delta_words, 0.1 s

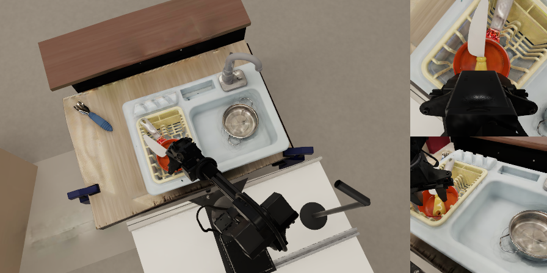R -74 921 210, -22 96 15, 49 -2 87, 38. Camera 1001, 0 96 28, 100 0 0

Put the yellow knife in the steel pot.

R right 1 down 2 cw 1 open 2
